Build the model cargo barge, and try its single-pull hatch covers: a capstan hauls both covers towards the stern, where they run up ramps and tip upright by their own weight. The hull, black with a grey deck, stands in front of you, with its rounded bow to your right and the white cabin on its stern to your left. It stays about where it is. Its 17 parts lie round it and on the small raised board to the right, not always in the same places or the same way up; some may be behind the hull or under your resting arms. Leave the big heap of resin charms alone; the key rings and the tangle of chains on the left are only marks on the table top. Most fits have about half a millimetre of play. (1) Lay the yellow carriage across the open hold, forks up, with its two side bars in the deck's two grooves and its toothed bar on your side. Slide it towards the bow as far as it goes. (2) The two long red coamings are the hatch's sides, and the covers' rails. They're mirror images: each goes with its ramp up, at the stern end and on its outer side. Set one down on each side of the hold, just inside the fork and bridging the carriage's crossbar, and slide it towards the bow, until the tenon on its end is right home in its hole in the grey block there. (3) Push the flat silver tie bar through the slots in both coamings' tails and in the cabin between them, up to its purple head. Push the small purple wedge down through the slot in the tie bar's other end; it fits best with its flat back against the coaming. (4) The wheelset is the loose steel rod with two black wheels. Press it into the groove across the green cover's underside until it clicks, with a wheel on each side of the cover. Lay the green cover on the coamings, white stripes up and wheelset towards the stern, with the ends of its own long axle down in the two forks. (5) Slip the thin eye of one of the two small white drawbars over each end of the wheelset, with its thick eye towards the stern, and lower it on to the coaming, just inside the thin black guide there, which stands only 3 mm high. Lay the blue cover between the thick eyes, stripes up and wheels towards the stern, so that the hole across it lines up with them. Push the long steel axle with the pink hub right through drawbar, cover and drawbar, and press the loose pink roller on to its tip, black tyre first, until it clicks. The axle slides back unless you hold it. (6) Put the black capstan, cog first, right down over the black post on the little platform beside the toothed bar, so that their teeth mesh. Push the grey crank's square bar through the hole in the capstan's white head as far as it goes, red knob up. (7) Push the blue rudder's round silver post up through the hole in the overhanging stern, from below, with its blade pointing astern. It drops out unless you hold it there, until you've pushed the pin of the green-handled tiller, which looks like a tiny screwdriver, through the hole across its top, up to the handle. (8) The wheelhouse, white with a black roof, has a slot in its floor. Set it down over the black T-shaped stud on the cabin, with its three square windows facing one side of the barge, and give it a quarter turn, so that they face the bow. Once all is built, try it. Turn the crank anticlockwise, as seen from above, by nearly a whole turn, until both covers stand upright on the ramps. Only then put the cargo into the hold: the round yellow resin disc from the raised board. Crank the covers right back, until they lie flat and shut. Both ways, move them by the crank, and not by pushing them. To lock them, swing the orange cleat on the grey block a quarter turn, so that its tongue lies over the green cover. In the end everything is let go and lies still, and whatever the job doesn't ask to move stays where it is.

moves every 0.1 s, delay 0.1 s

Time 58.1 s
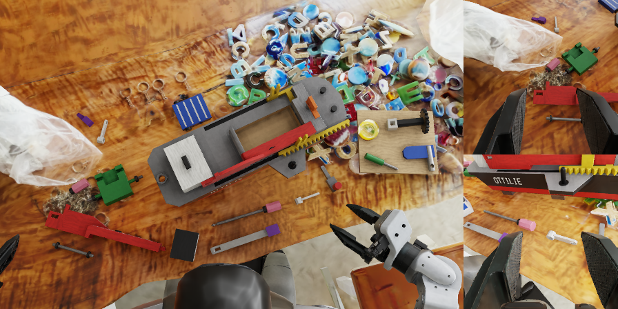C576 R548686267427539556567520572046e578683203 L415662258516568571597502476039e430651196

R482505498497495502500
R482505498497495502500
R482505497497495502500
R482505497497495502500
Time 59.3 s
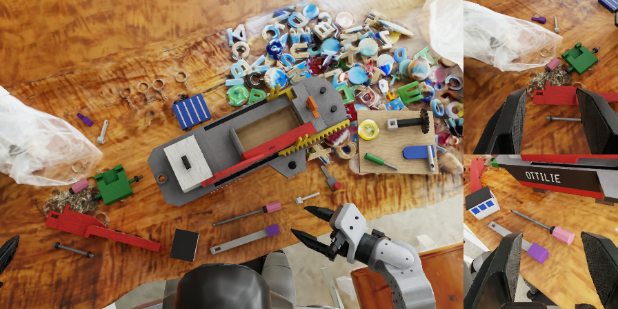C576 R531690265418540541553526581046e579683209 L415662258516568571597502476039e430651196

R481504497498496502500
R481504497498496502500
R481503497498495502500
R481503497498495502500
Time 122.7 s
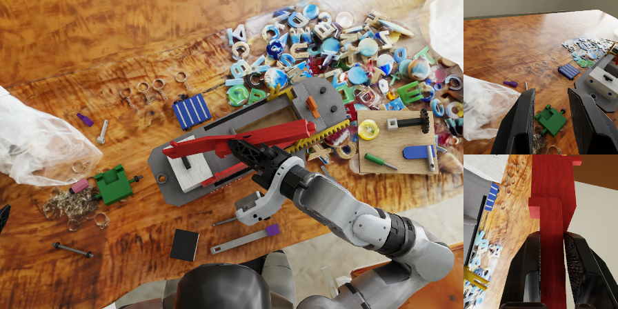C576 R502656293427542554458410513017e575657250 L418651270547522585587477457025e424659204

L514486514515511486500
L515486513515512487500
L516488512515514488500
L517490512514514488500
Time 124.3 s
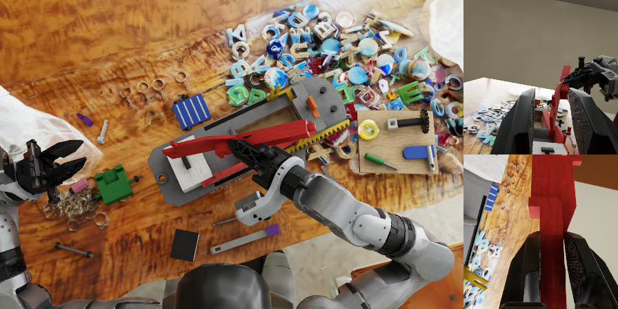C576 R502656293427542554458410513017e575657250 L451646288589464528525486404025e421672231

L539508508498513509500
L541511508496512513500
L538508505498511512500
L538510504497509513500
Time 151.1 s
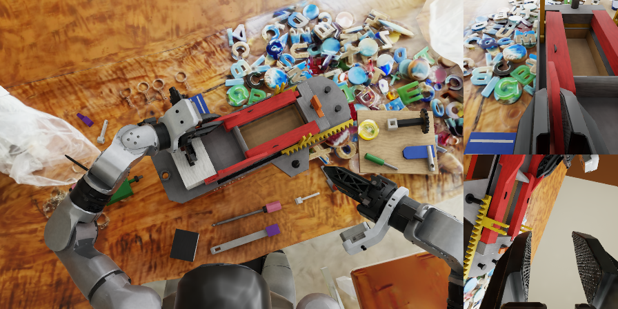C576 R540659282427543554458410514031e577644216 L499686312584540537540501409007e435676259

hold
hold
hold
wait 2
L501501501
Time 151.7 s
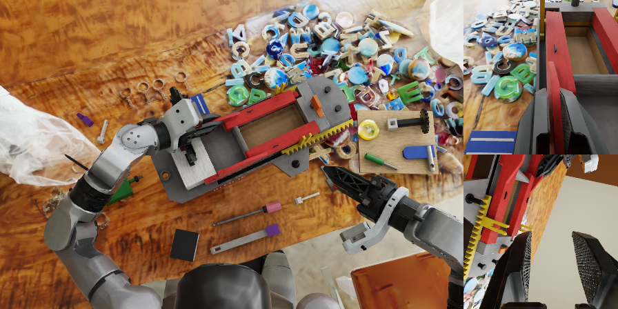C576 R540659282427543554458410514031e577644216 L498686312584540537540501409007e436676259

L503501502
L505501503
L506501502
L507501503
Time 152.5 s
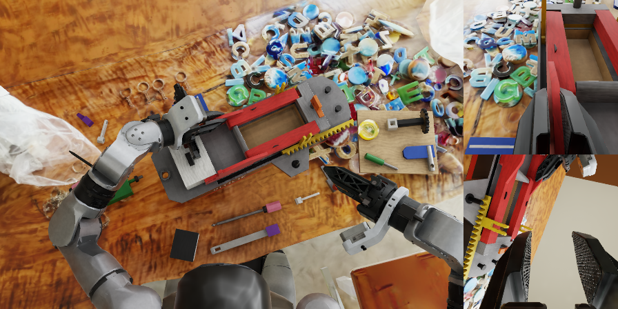C576 R540659282427543554458410514031e577644216 L501686313584541537540500409007e437676261

L503502501
L502501500
L502502500
L502502500
L502502500
L501502500
L501502500
L502502500
L502502500
L501502500
L501502500
L502502500
L502501500501500500495
L503501500503500501495
L503501500502500500495
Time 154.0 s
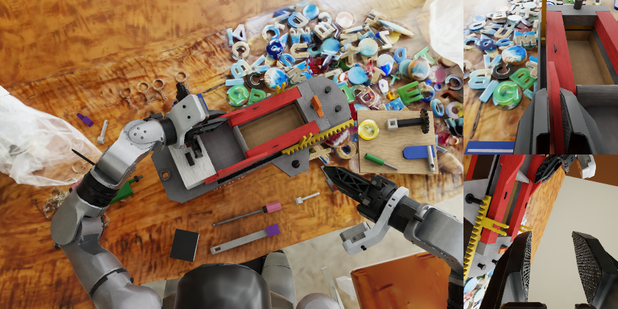C576 R540659282427543554458410514031e577644216 L501686314584541537540501408007e438676261

L503501500499500499495
L502501501497500498495
L502502501496500498495
L503501500498500499495
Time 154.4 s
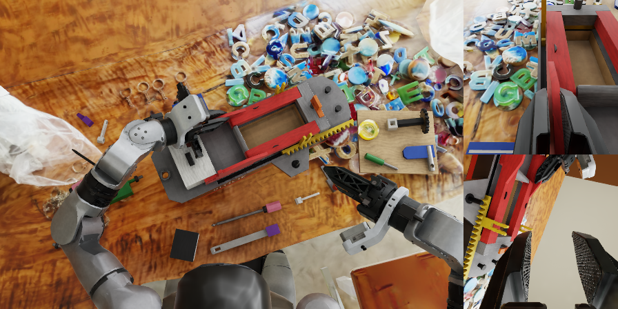C576 R540659282427543554458410514031e577644216 L501686314584541537540500408007e438676261

L503500499500500501495
L503501499501500500495
L502503500501499499495
L502502500
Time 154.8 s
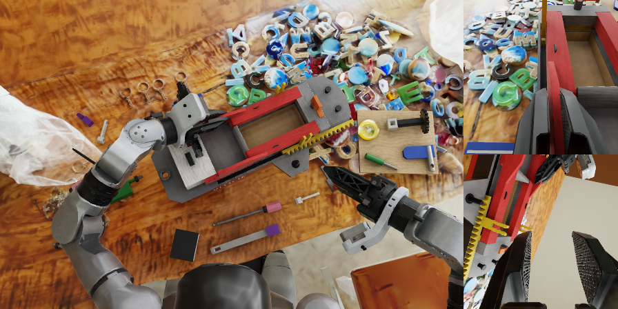C576 R540659282427543554458410514031e577644216 L501686314584541537540499408007e438676261

L502501500
L502501500
L502501500
L502502500
L502502500
L502502500
L502502500
L502502500
L502502500
L502502500
L502502500
L502502500
L502502500
L501502500
R499503499497500500518 L501501500500500500495
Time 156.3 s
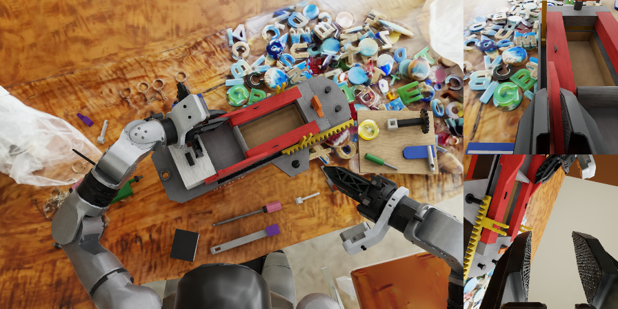C576 R540659282427543554458410514031e577644216 L501686314584540537540500409007e438676261

R498506498495500501518 L500500500
R497510496490500502510 L500501500500500500516
R496512494487500502500 L500500500500500500516
R496511494488500502500 L501500500500500500512
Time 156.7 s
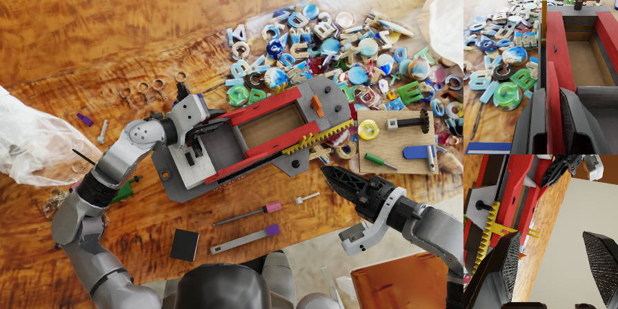C576 R540663281428548549458412524049e577643216 L501686314584540537540500409020e438676261

R495509494488500502500 L500500499
R495511494487500502500 L499499499
R495512494487500502500 L499499499
R494512494487499502500 L497496497
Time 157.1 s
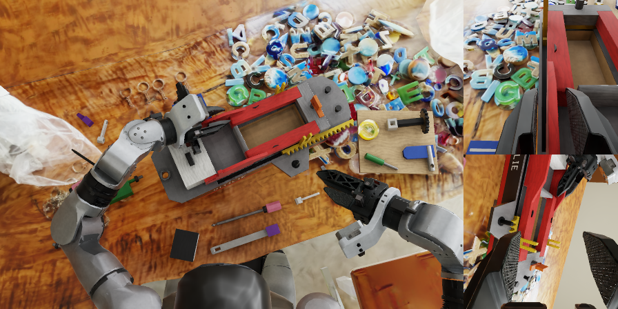C576 R539667279427554542460417538049e577643217 L501686314583541538541500409021e438675261

R494513493486499502500 L496494496
R495511494486500502500 L495493495
R496510494487500502500 L496489494
R495510494487500502500 L494486493
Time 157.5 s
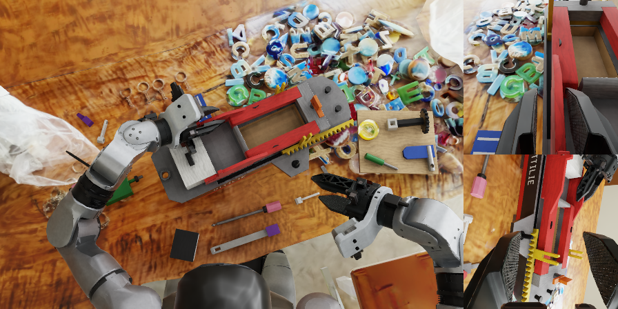C576 R537672277426559532462424552049e578644219 L498685314582542539543501410021e436674260

R495512494487499502500 L493484492
R496508496491499501500 L496487493501502498500
R497506496493500501500 L496487492501502498500
R497505496493500501500 L495486491501502498500
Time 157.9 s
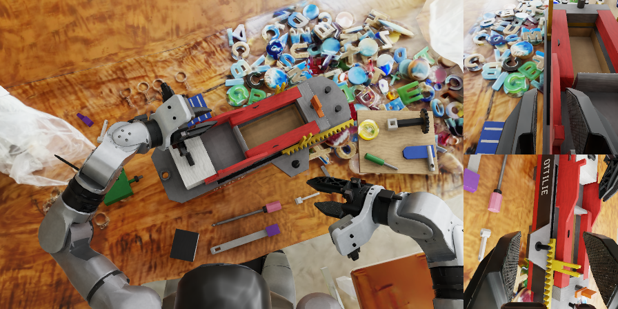C576 R536676275425562524463430562049e578645221 L494682312582542539542501409021e434672258

R497507496492500501500e503506503 L492485491
R497507497492500501500 L493486490500502498500
R498509496491500501500 L492486490
R499509496492500501500 L495489492
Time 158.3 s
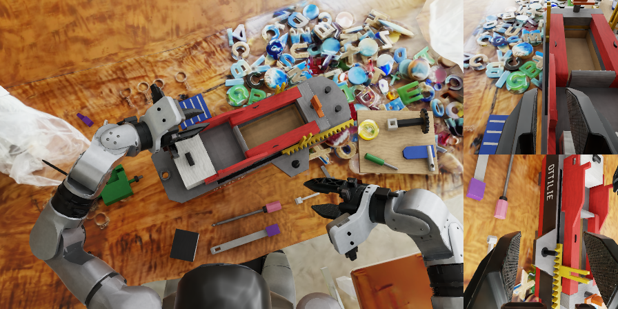C576 R535678274425563519464436568049e579647221 L490678310582542539543501410021e432670256

R498506496493500501500 L494493491
R498507496493500501500 L493495489
R497508495491500501500 L490495488
R497508495491499501500 L491493487502502497500
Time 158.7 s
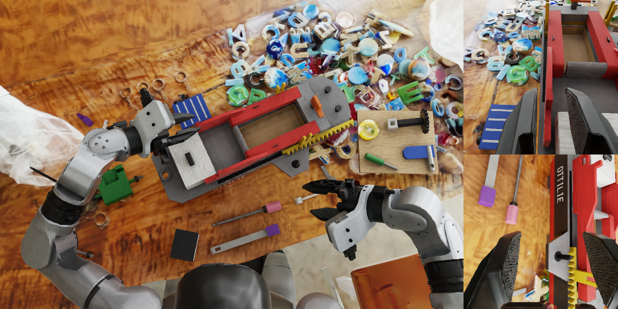C576 R535681273424563514464442573049e580647223 L486678307582543539543500410021e429669252

R497508495491499501500 L491493488502502497500
R498506497494500501500 L495493491502502498500
R498508496492500501500 L497495492502502498500
R496511494488500501500 L496500492501502498500
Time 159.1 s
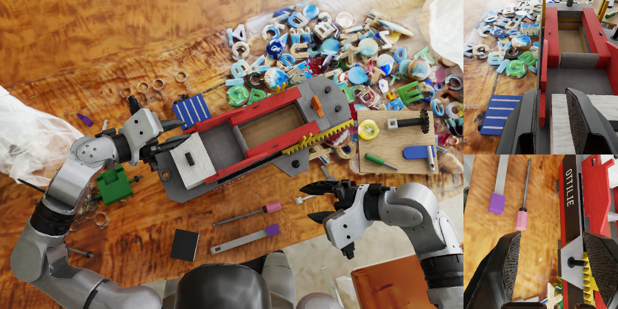C576 R534683271423564508465448578049e580649224 L483677304582542538543500409021e426668248

R495513493486499501500 L495502492
R496514492485500501500 L499498494502502498500
R496514492485500502500 L501495497502502498500
R496513492486500502500 L502495498502501498500
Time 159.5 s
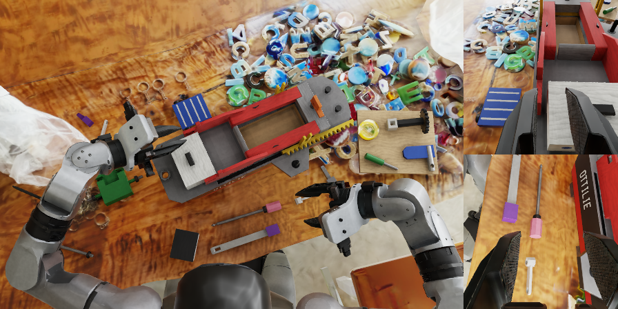C576 R533688269422563497466462586049e581651227 L481679302583542538542500409021e425668245

R496513492485500502500 L502496499
R497514493485500501500 L502496499
R497513494486500501500 L502496499
R498508496491500500500 L502496499
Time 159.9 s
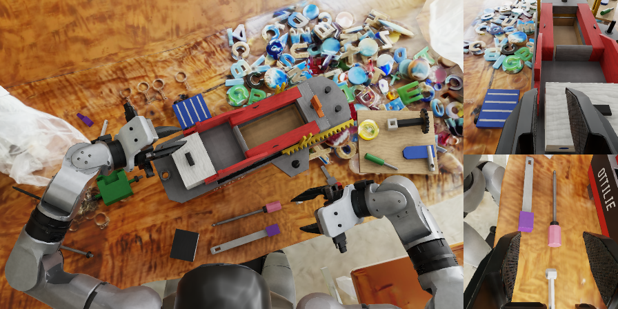C576 R532693266421559486466477591049e581654229 L481679302583542537541499409021e425668245

R499507496492500500500 L501496499
R498508495492500501500 L502496499
R497509495491499501500 L502496499e501504502
R498509495491499501500 L502497499
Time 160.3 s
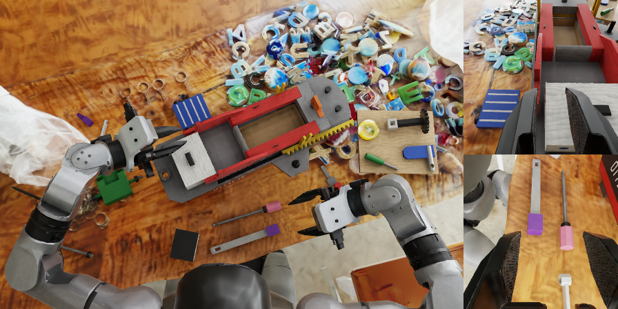C576 R531696265420557480467487593049e582656231 L481678302583541537541499409021e425668245

R498506496493499500500 L501498499
R498505497495500500500 L501498500
R497505497496500500500 L502498500
R496505497497499501500 L502498500
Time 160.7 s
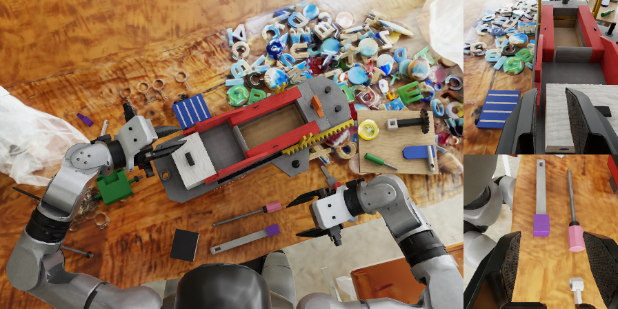C576 R530698264420555476468493594049e582658233 L481678302583541538542499409021e425669245

R497505497497499501500 L502497499
R497505497497499500500 L502497499
R498505497 L502497499
R498504497498499500500 L502497499
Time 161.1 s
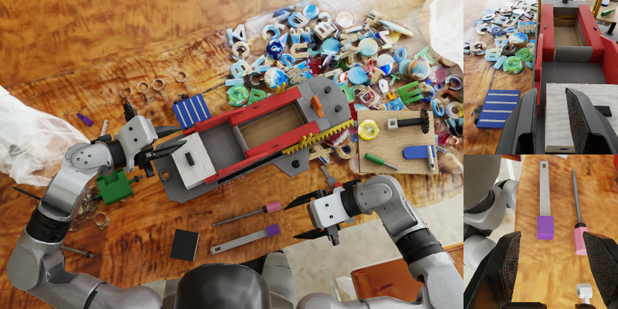C576 R530700263419553474468497595049e582659234 L481678302583541538542499409021e425669245

R497504497 L501497499
R498503498499499500500 L501497500
R498503498 L501497500
R497504498 L501497500
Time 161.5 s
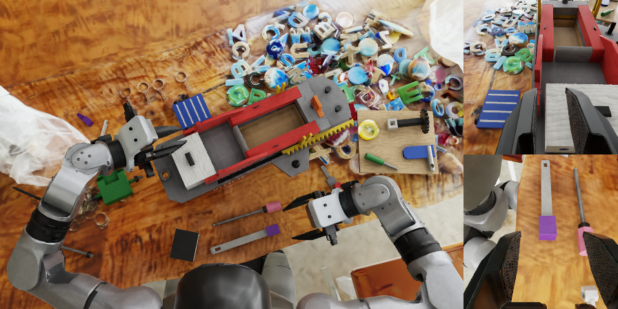C576 R529701262419552473468499595049e582660234 L481678302583541538542499409021e425669245

R497505498499499499500 L502497499
R497505498 L502497500
R496504498 L501497500
R497503498 L501498500
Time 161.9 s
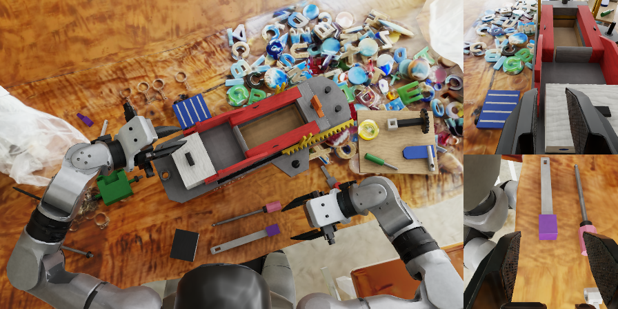C576 R529702262419552473468500595049e582661234 L481678302583541538542500409021e425669245

R497502497 L501498500
R498502498 L501498500
R498501498 L501498500
R499501498 L501498500
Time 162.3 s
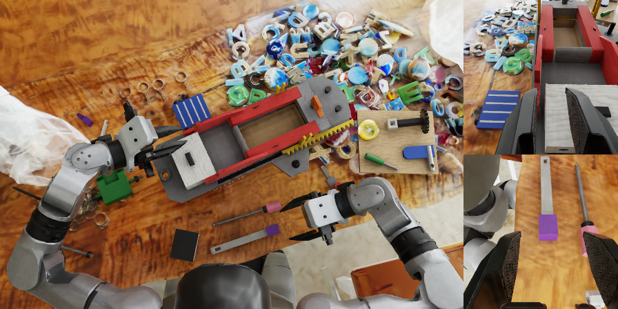C576 R528703262419552473468500595049e582661235 L481678302583541538542500409021e425669245

L501498500
L501498499
L501498500
hold
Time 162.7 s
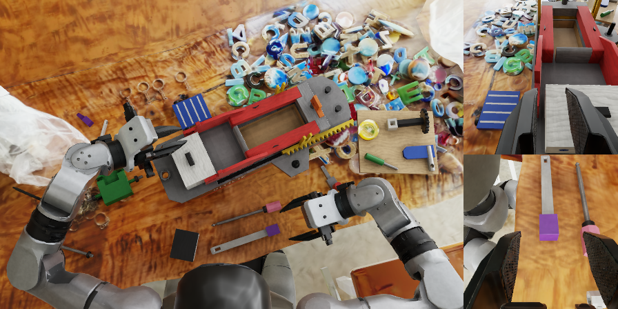C576 R528703262419552473468501595049e582661235 L481678302583541538542500409021e425669245

hold
hold
hold
hold
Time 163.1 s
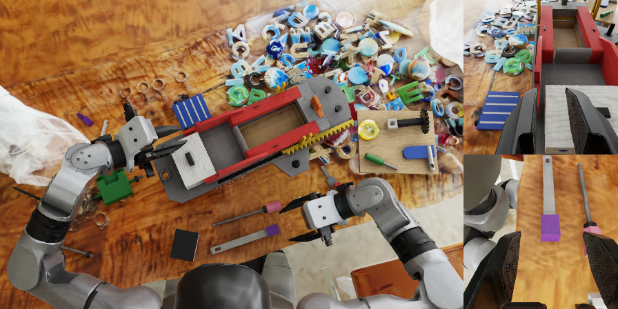C576 R528703262420553472467500594049e582661235 L482678302583541538541500409021e425669245

R498501501500499500486
R497504500500500500486
R496507500500500500492
R495508499
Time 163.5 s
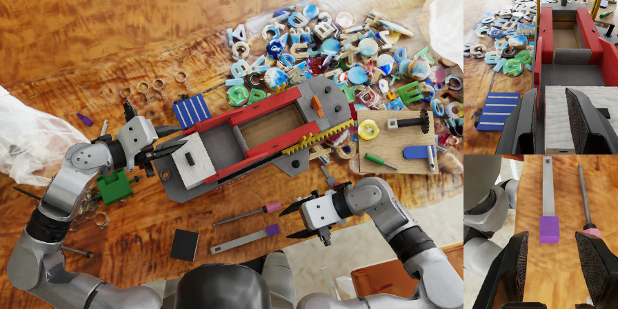C576 R527704262420553472467499594036e582662235 L482678302583540538541500409021e425669245

R495508498
R495508498
R497506499
R497506499
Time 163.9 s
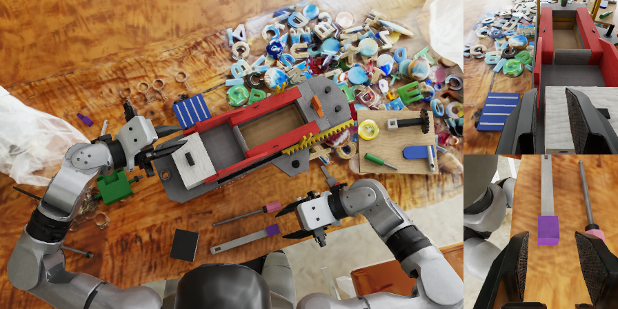C576 R525706262420553472467499594036e582663236 L482678302583540538541500409021e425669245

R497506498
R497506498
R497506498
R497505498
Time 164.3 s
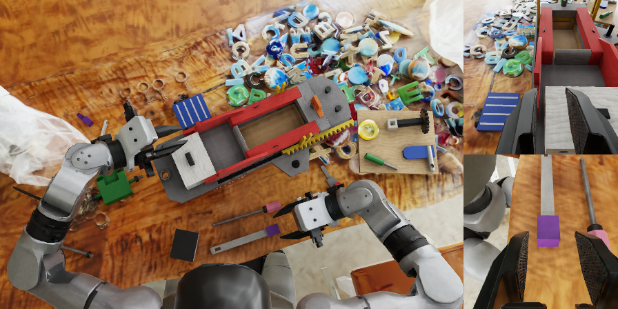C576 R525708261420553472467499594036e581664236 L482678302583540538541500409021e425669245

R497505498
R497505498
R497505498
R497505498
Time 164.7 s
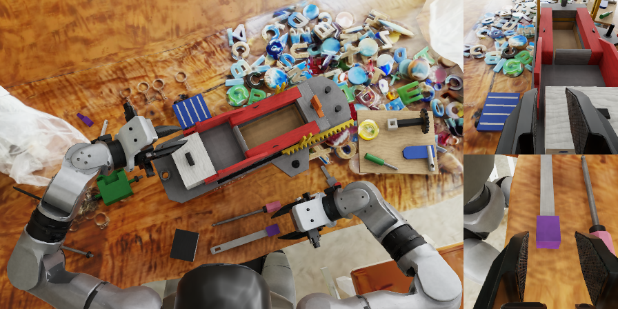C576 R524709261420553472467499594036e581665237 L482678302583540538541500409021e425669245

R497505498
R497506497
R497506497
R497505498
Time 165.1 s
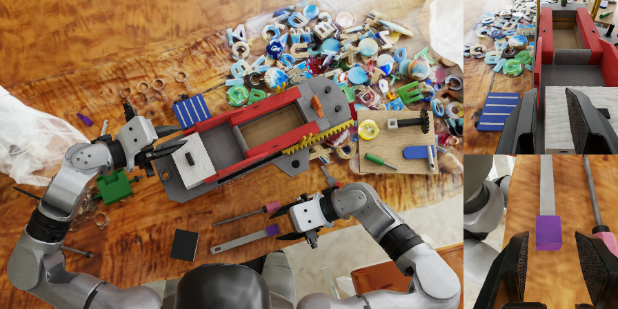C576 R523711261420553472467499594036e581666237 L482678302583540538541500409021e425669245

R497504498
R498503498
R499502498
R499502498
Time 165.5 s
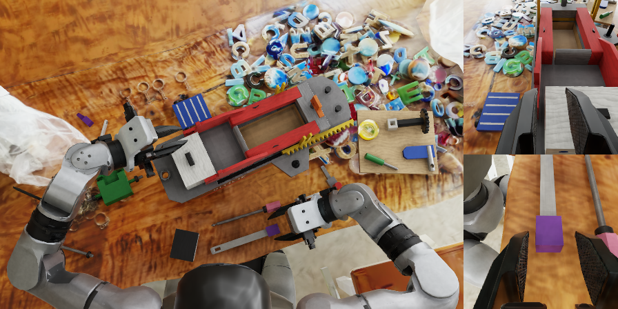C576 R522712261420553472467499594036e581666237 L482678302583540538541500409021e425669245

R499501498
R500501499
R500501499500500500464
R500501500500500500464
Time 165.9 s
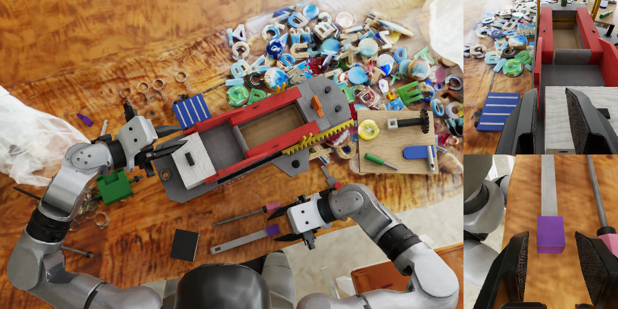C576 R522712260420553472467499594021e581666237 L482678302583540538541500409021e425669245

R500500500500500500479
R500500500500500500481
R500500500500500500481
R500500500500500500481
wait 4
R500497500
R500494500
R500488500
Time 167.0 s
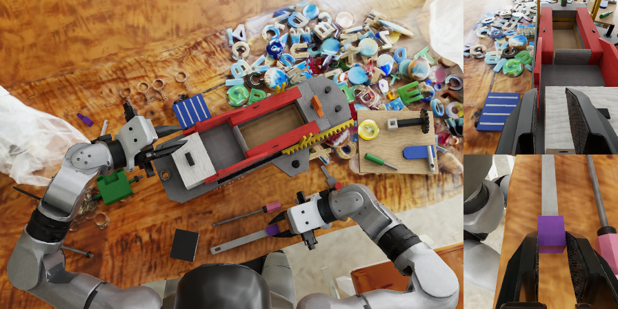C576 R522712260420553472467499594020e581666237 L482678302583540538541500409021e425669245

R498483502
R498481502500501500490
R496481504499502500490
R496482505499503499490
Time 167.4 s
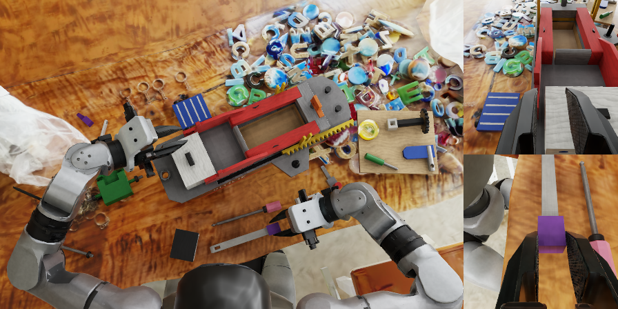C576 R522706261420554474468499595020e581663236 L482678302583540538541500409021e425669245

R494482506499503499490
R495483506499504499490
R495483507499504499490
R496487505500503499490
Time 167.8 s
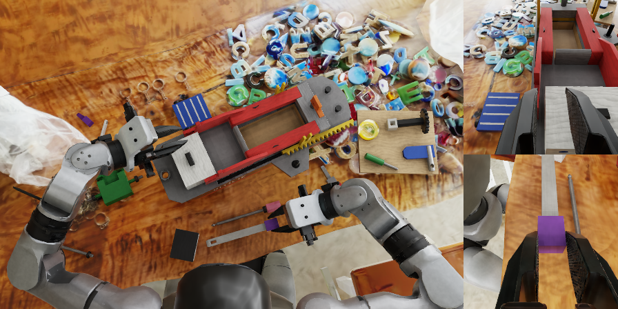C576 R521701263420555476472501596020e581660236 L482678302583540538541500409021e425669245

R496487506500503499490
R495487507500504499490
R494484509500505498490
R494484509499505498490
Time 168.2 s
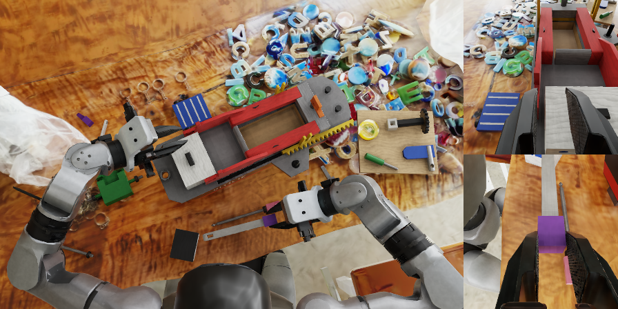C576 R519697265421557479476502597020e581658237 L482678302583540538541500409021e425669245

R495484509499505498490
R495485509499505498490
R494485508499505498490
R494485508499505498490
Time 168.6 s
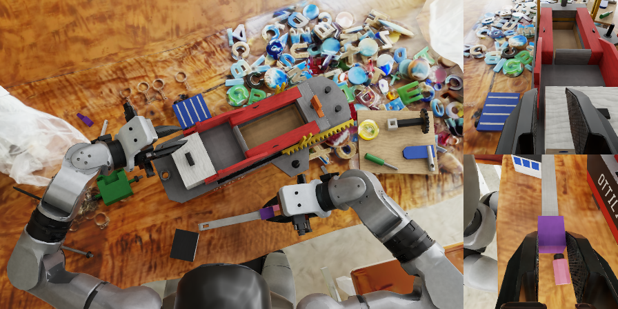C576 R518692268422560483481503598020e580656238 L482678302583540538541500409021e425669245

R494485508499505498490
R494484509500505498490
R495484510500505498490
R495484510500505498490
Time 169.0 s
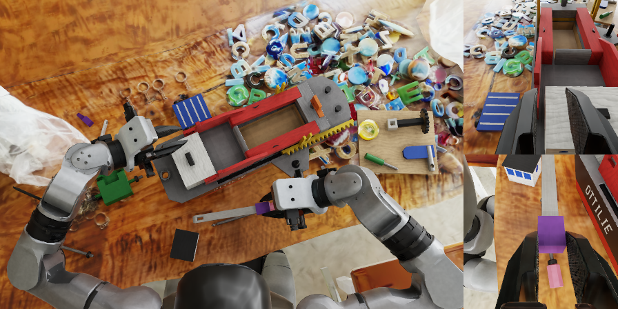C576 R515687270423562486486504599020e579655240 L482678302583540538541500409021e425669245

R495484510499506498490
R495485509499506499490
R495485510499506499490
R495484510500505499490e495500511
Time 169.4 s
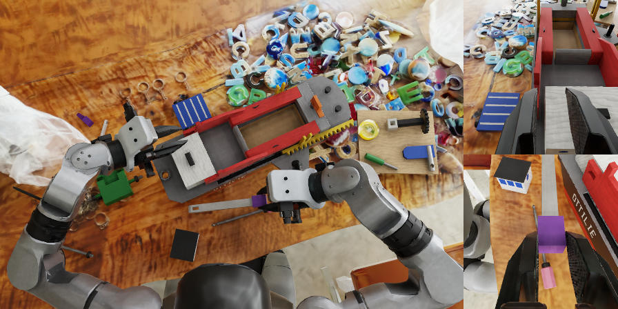C576 R514683273424564490492506599020e578654243 L482678302583540538541500409021e425669245

R495483511500505498490
R495482511501506498490
R496482512501507497490
R495483511500506498490
